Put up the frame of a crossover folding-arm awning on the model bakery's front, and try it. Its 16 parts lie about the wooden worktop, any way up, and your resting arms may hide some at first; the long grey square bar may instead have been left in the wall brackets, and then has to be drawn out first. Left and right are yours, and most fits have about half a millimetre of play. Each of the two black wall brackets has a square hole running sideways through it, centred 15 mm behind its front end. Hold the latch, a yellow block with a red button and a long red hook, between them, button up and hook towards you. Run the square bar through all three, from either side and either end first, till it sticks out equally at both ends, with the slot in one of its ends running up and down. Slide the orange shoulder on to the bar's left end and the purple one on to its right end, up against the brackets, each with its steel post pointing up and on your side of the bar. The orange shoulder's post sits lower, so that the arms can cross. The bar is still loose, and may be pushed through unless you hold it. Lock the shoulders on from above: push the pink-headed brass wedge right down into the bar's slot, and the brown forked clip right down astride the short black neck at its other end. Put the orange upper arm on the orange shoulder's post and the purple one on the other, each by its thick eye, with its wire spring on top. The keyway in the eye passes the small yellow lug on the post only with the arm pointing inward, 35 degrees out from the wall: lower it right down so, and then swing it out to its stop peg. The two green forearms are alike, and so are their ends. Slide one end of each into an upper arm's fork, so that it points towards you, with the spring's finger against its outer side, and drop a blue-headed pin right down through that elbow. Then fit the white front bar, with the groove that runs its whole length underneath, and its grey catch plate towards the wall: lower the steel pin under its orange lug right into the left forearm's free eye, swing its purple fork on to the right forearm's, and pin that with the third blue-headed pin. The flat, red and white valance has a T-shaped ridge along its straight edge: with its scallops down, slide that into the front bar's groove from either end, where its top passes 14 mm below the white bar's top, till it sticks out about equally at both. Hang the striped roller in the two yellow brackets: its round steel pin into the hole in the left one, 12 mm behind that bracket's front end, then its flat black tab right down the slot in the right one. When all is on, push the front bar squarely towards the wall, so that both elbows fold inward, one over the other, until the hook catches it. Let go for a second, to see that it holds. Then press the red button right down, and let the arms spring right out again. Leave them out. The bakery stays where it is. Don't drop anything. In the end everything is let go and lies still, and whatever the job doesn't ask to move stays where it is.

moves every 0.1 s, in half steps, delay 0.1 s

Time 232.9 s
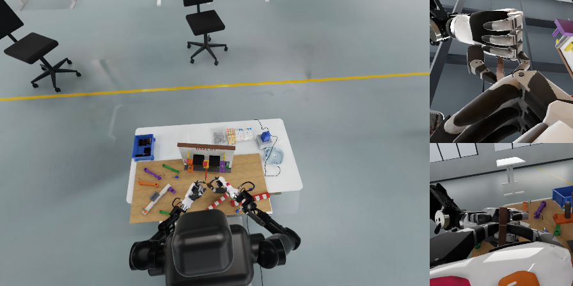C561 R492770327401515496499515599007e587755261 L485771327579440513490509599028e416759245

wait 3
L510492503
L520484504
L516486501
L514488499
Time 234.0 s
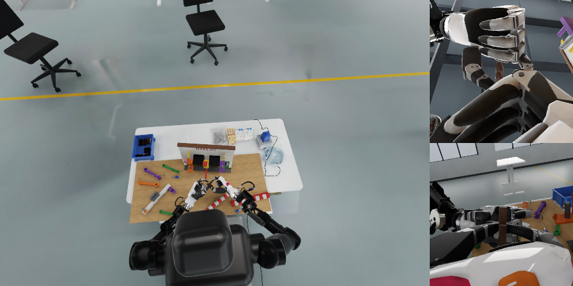C561 R492770328401515496498515599007e587755261 L490767328579440514489509599028e417760245

L506496499500502500486
L502498500502502500495
hold
hold
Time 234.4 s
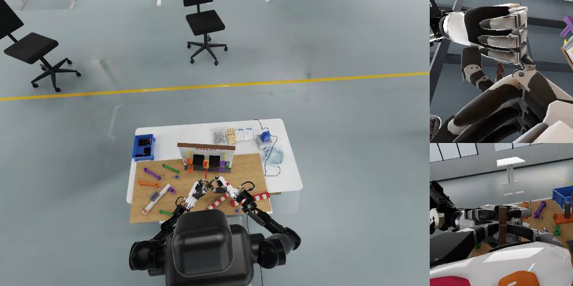C561 R492770328401515496498515599007e587755261 L491766328579440513490508599014e418760245

hold
L500500498500500500488
L500500500500500500488
hold
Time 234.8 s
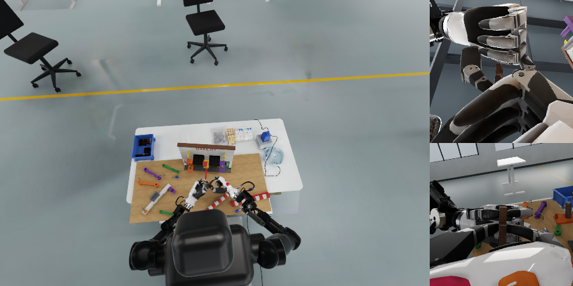C561 R492770327401515496498515599007e587755261 L491766328579440513490508599008e418760245

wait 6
R500500500500500500514
R500500500502500500508
hold
hold
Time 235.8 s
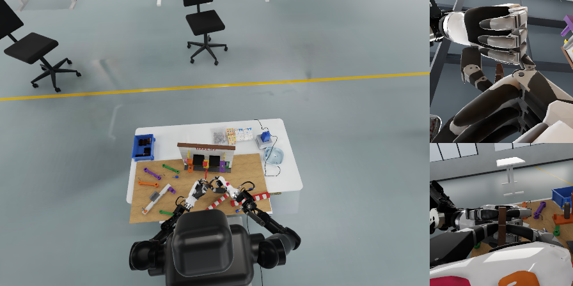C561 R492769328401515496498515599008e587755261 L491766328579440513490508599008e418760245

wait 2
R500500498500500500509
R500500500500500500509
R500500500500500500505
hold
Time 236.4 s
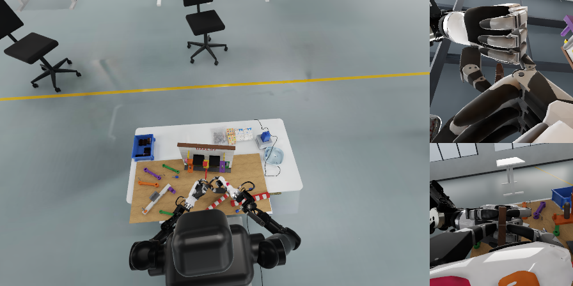C561 R492770328401515496499514599012e587755261 L491766328579440513490508599008e418760245

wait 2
R500500500500500500507
R500500500500500500507
R500500500500500500505
hold
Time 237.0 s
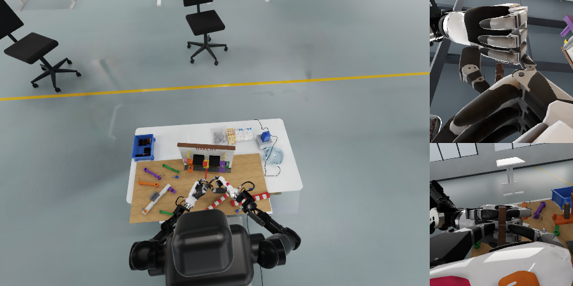C561 R492770328401515496499514599016e587755261 L491766328579440513490508599008e418760245

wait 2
R508498501
R518498502
R534496501
R546494500
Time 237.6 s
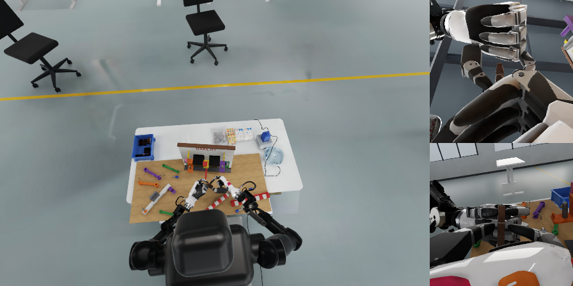C561 R493769328401514497499514599016e588754260 L491766328579440513490508599008e418760245

R530496501e528474498
R510502499e514486505
hold
hold
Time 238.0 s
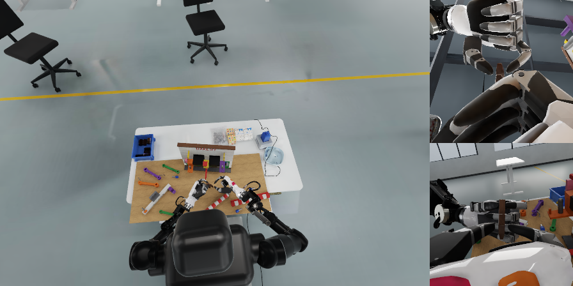C561 R499769328401515497499514599016e593750259 L491766328579440513490508599008e418760245

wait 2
R512492501
R524486502
R542494506 L499492492502506504496
R554506505 L495482486503512508496
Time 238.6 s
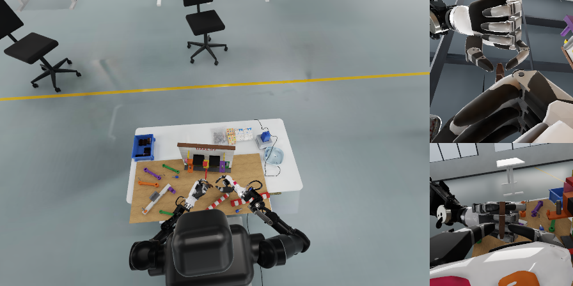C561 R502767328401514496498514599016e595748258 L491766328579440512491508599008e417760245

R552514505 L488484477509522515496
R542514504 L485490471512528521496
R522508502 L481496466514534527496
R508504501 L479498460516540527496
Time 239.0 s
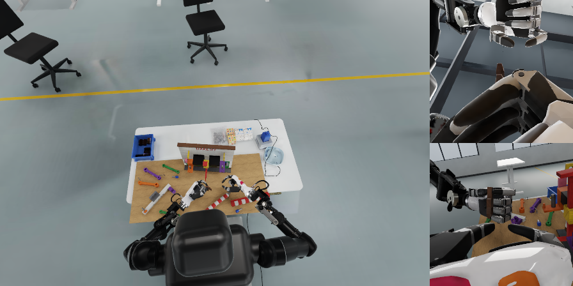C561 R511768329401514496498514599016e600744255 L489764323586449495507503600008e408755247

L477500464516538527496
L481500468516534527496
L484500473514530523496
L486498477510524519496
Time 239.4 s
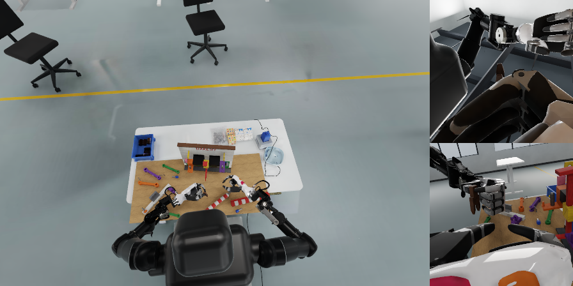C561 R511768329401515496499514599016e600744255 L486764316589465470531497595008e398749253

L489498483509518513496
L491498485507516511496
L495500494503508506496
hold
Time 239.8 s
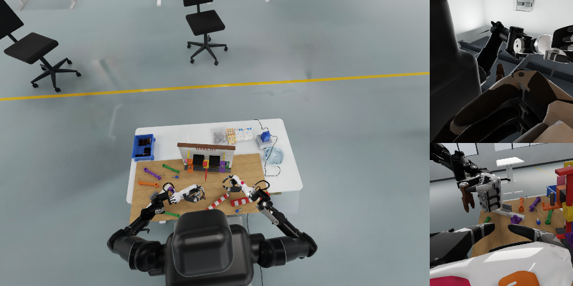C561 R511768329401515497499514599016e600744255 L484764312586476455545496589008e394744257

hold
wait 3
R494488497504494498505
R488476495508486495505
R481472492517476491506
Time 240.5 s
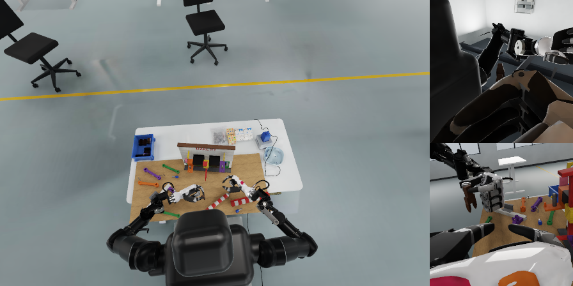C561 R511767328401516494496513599017e600743256 L483764312586478454546496589008e393743257

R475474490523468490506
R471480487527462486506
R467480487531458485505
R465482487531456485506
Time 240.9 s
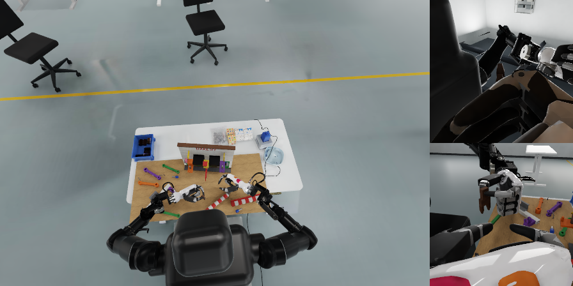C561 R506763326406525476475500597020e600741261 L483764312586478454546496589008e393743257

R465482487531456487506
R463482487531456487506
R461482487529456486505
R461484485529458488500
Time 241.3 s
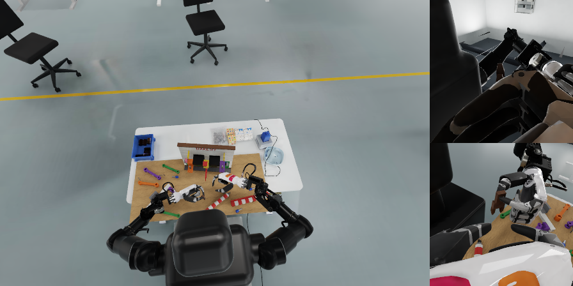C561 R499761322424545453441483579024e597738274 L483764312586478454546496589008e393743257

R461486485529462488500
R465490485523466490500
R469492485519470492500
R473500486515480493500
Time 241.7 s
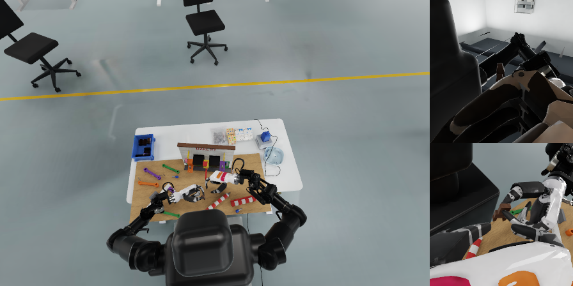C561 R493759319443560444421477556025e591735284 L483764312586478454546496589008e393743257

R473506484510486495500
R485504489506492499500
R492498495
R498500500
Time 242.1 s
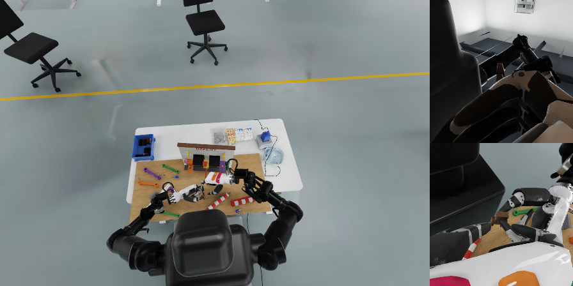C561 R489760317449565443416476548025e588735288 L483764312586478454546496589008e393743257

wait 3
R493508491
R487514487
R489514487
R493512489
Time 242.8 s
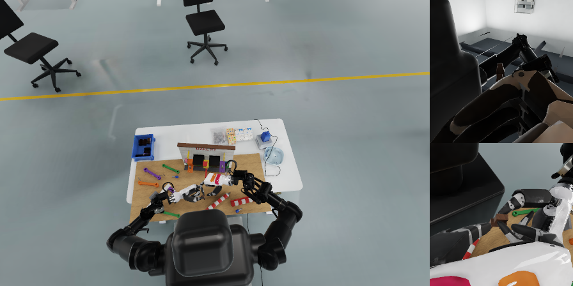C561 R488761315449565444416475547025e588736288 L483764312586478454546496589008e393743257

R493510489
R493510489
R493510491
R493510491
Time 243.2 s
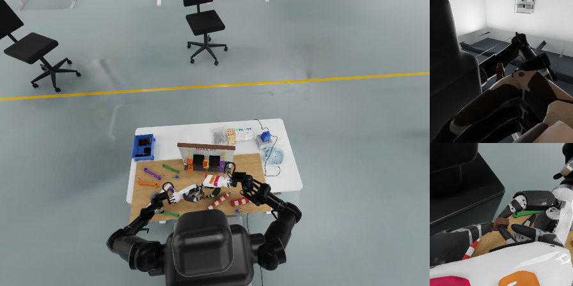C561 R486763313449565444416475547025e587737287 L483764312586478454546496589008e393743257

R491510491
R495506494
R498502496498498500493
R500502500498498500493
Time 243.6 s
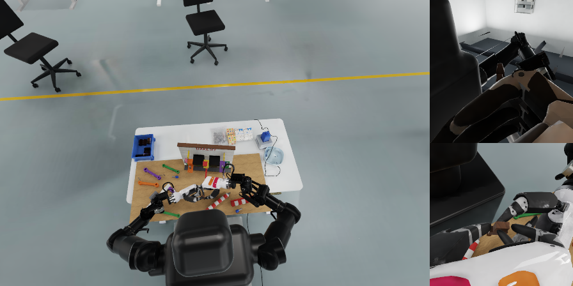C561 R485764312449565444415475547025e587738287 L483764312586478454546496589008e393743257

hold
hold
hold
hold
R500500500500500500480
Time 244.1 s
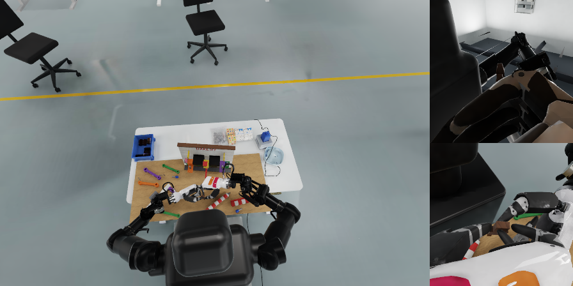C561 R485765312450565443415476547024e587738287 L483764312586478454546496589008e393743257

R500500500500500500480
R500498500502500502489
R500498500502500500489
R500498500500502500489
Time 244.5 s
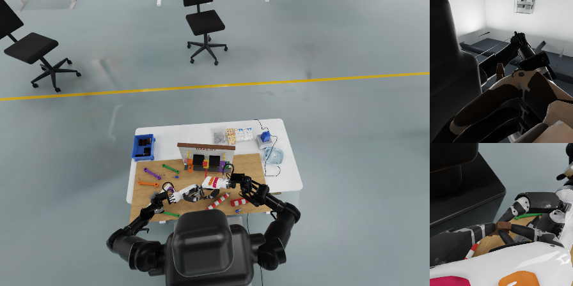C561 R485765312450565443415475547015e587738287 L483764312586478454546496589008e393743258

hold
hold
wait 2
L500500500500500500514
L500500500500500500506
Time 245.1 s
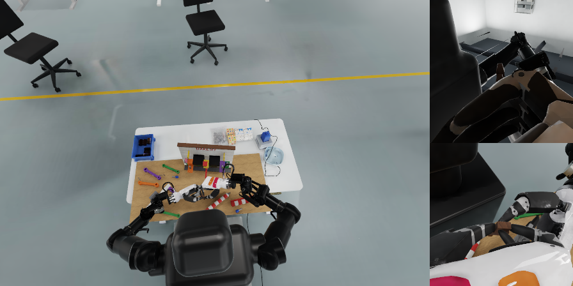C561 R485765312450565443415476547015e587738287 L483764312586478454546496589008e393743258

hold
hold
hold
L500500500500500500509
L500500500500500500509
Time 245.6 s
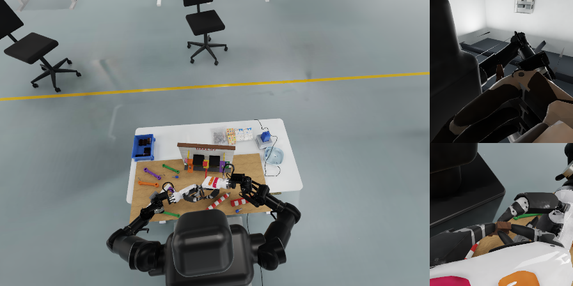C561 R485764312449565443415475547015e587738287 L483764312586478454546496589009e393743258

L500500500500500500505
hold
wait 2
L500500500500500500508
L500500500500500500508
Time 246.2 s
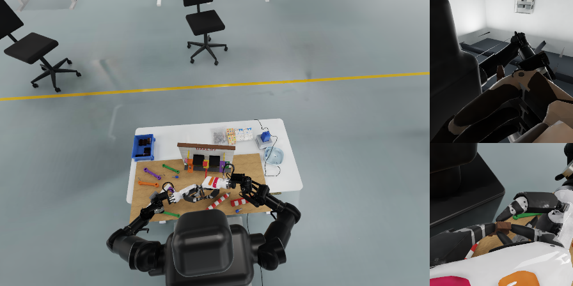C561 R485764312449565443416475547015e587738287 L483764312586478454546496589013e393743258

L500500500500500500505
hold
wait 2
L492502505
L485504509
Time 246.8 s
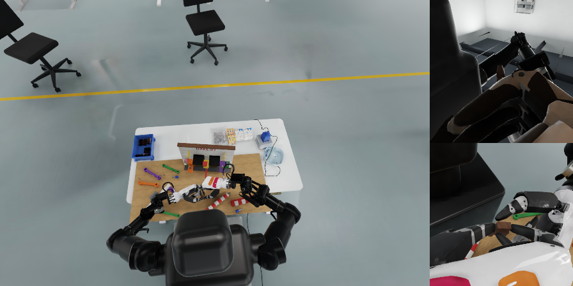C561 R485764312449565443416475547015e587738287 L483764312586478454546496589016e393743258

L470510517
L458512524
L470510519
L489504509
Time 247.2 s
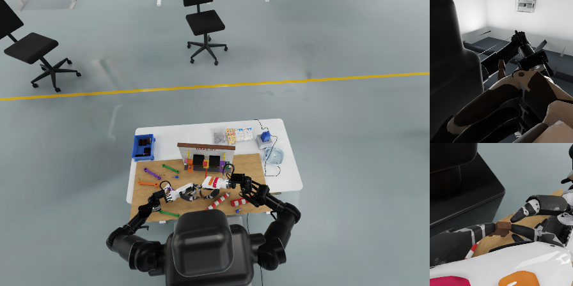C561 R485764312449565443415475547015e587738287 L478765314586477454547496588016e393742259

hold
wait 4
R506484499
R514468497500504502490
R546468506504518504490
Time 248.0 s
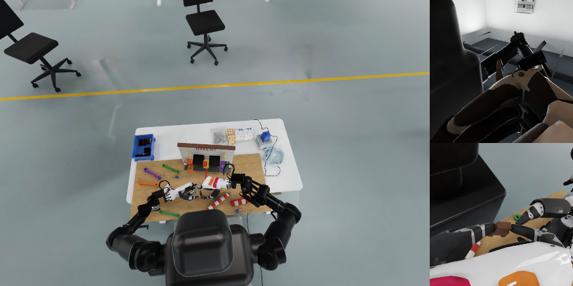C561 R486763312449564443416475548015e589737285 L477765315586478454546496589016e393742259

R573480510504530504490
R594496528502542504490
R600502545502548504490
R595508562500552502490
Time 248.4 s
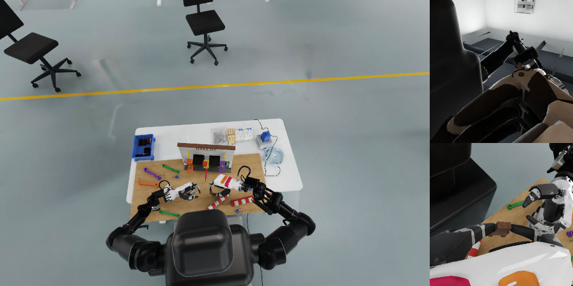C561 R500758316434563459431470566015e600734274 L477766315586478454546496589016e393742259

R584508572498552504490
R569506582500552502490
R560506592500552500490
R540504598500550500490
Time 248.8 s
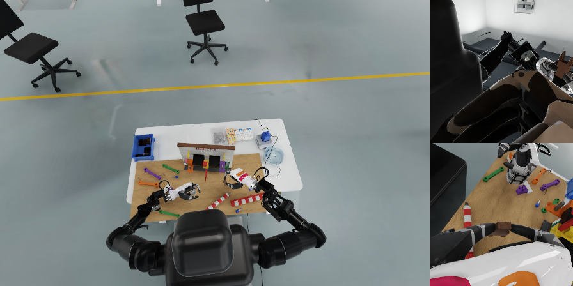C561 R517759333423562488462469587015e605731264 L477765315586478454546496589016e393742259

R525508603498548498490
R504508595500540498490
R490508587502536496490
R478510570500526496490
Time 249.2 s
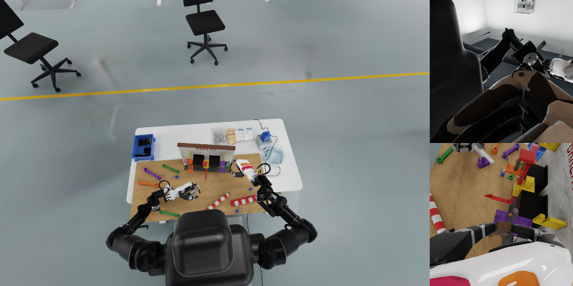C561 R522762351424564511489471595015e600737268 L477765315586478454546496589016e393742259

R469510556500518496490
R474512540502514496490
R476510526502508498490
R487506513
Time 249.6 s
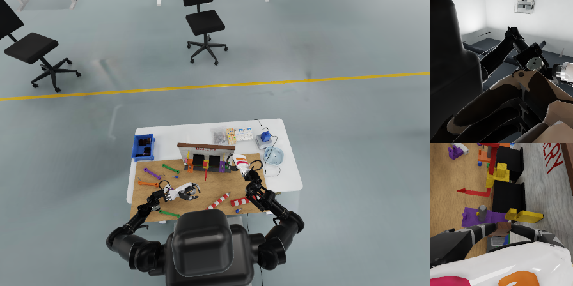C561 R518765362430567524504470595015e591743278 L477765315586478454546496589016e393742259

R494498503
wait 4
R500498502
R500500504500502500490
R500502504
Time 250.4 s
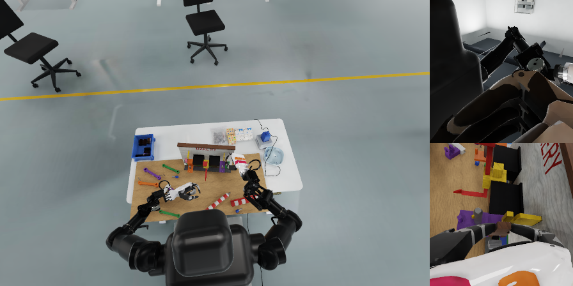C561 R517766364430567525505470595015e589744279 L477765315586478454546496589016e393742259

R500506502
R500508500
R500510500
R502510500
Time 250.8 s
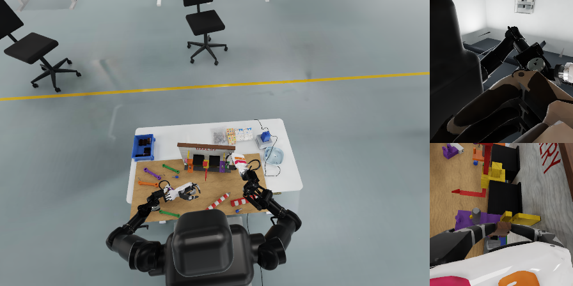C561 R517767365431567525506470595015e588744279 L477765315586478454546496589016e393742259

R502510500
R500512500
R500512498
R500512498
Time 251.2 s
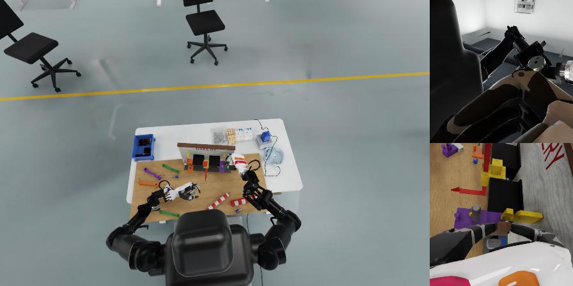C561 R517768365431567526506470595015e588745279 L477765315586478454546496589016e393742259

R500512500
R500508500e493512493
R500504498e493510493
hold
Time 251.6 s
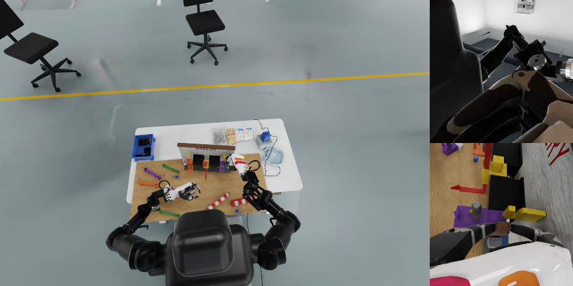C561 R517770365431568525506470595015e587746278 L477765315586478454546496589016e393742259

hold
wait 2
R500506500
R500512500
R500514502
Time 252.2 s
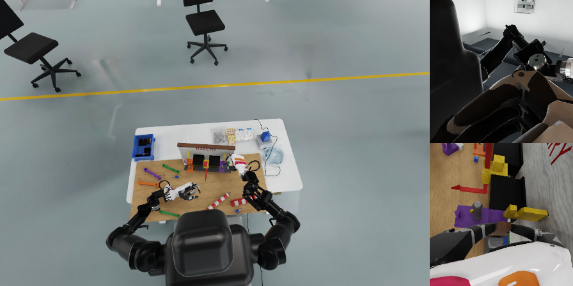C561 R517771365431567525506470595015e587746278 L477765315586478454546496589016e393742259

R500516500
R498512500
R498510500
R498504500
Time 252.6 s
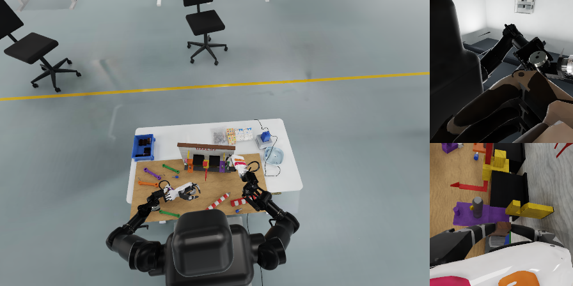C561 R517773365431567525506470595015e587747277 L477765315586478454546496589017e392742259

hold
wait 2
R500500500 L498488504502494498508
R498498500 L497478508506486497508
R498498500500500500514 L497478510511476493510
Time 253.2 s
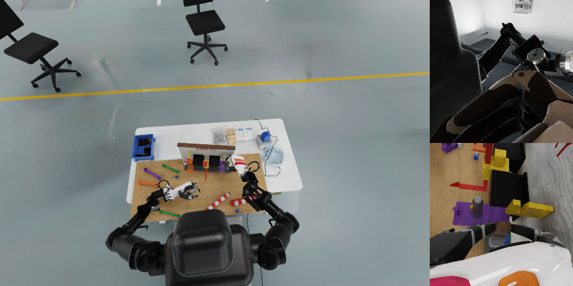C561 R517773365431567525506470595015e586747277 L476764316587478457543494590019e392742258

R500500500500500500508 L495482514513470491508
R500500500500500500513 L495484516515462489510
R500500500500500500510 L496484518517458487509
R500500502500500500510 L499486514515460487509e539540441
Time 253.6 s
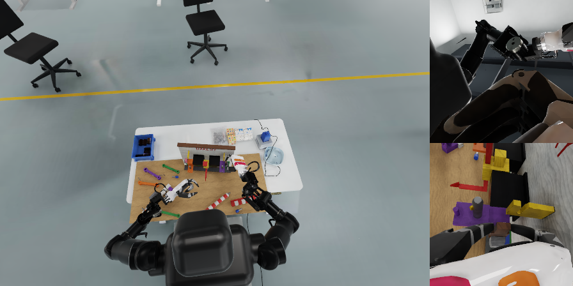C561 R517773365431567525506470595019e586747277 L475759321595477477519480596028e393745250

R500500502500500500508 L501488514513462487507e549542444
R506492499500500500505e499508492 L507490511509468487505
R512488495e503506488 L509488511509474489500
R525478492 L513486509509480493500
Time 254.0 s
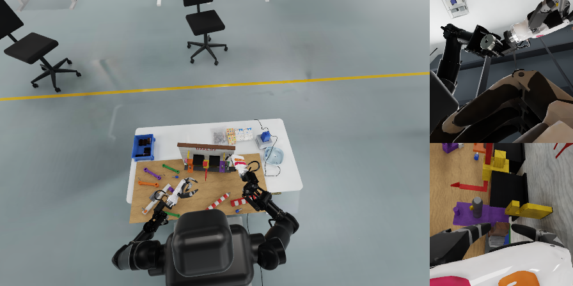C561 R517772365431567525506470595025e587748277 L474757324596472499492470595033e401751241

R535470489 L519488508506486495500
R536482475501494494506 L514490503503494494500e531516485
R530500458501486488506 L506496499e523512486
R514528437498476480506 L504502496
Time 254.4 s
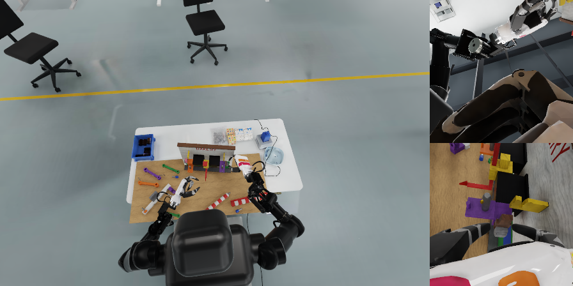C561 R522768360431569523501470595026e592745273 L477755326595469506483466592033e406755239

R501550422496468476505 L504502498
R489562415494462471506
R485564416493460467506
R479560422491460465507e501494506
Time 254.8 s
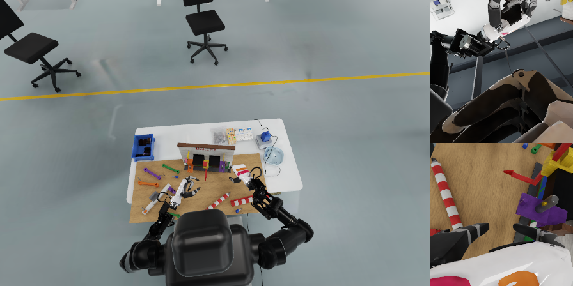C561 R522778344442581504472475593030e598740269 L477755326595468506483466593033e408755238

R476558430489462465506e490500517
R467558439487462469506 Le511504489
R467560445487462467505 Le513506489
R469568459489468469500
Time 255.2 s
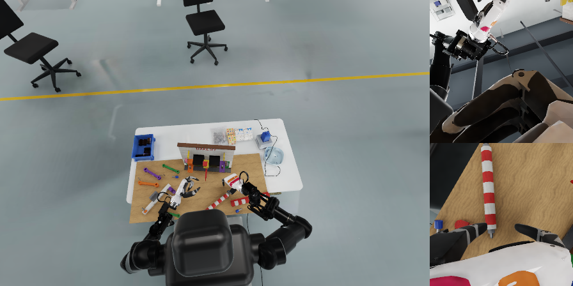C561 R517791329467593482443495582034e596740273 L477755326595469506483466593033e408756238

R468576471488472473500
R473572482490480481500
R479562490493488487500
R489550493497494494500
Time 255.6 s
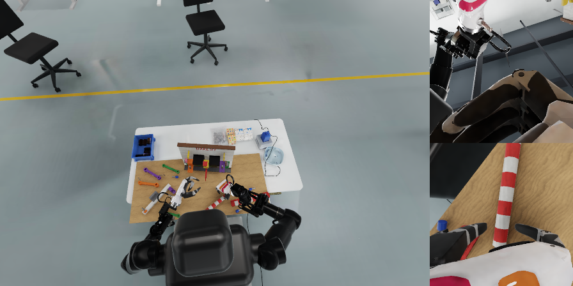C561 R512806323488595470430513570035e588743281 L477755326595468506483467593033e409756237

R491540493
R498522498
R500508496
hold
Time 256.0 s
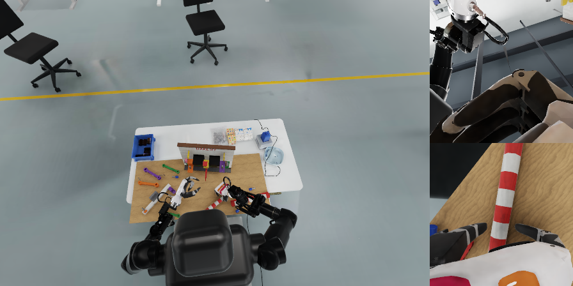C561 R511813322490595469429515568035e585745282 L477755326595468506483467593033e409756237

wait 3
R500514498500500498500
R499530494
R497536490
R497536488
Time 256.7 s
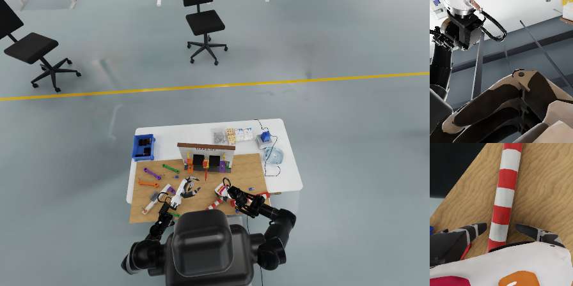C561 R511816322491595470429515569035e584746281 L477755326595468506483467593033e409756237

R499528490
R499520492
R498510496498500500495
R498504498498500500495
